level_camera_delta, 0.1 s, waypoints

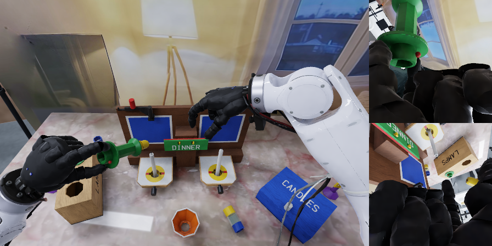R 46 363 350, -55 67 -49, 52 -18 -84, 39, tips -21 -126 181, -17 -177 185, -18 -134 104, -4 -136 98, 14 -135 95. L -165 342 250, 94 33 10, 25 -84 49, 29, tips 9 132 196, 10 172 183, 1 131 108, 14 131 99, 30 132 94. Camera 723, 0 70 71, 100 0 0

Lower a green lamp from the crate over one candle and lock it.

R473474500505489502502t500500500i500500500 L519487492511504495471t500500500i500500500
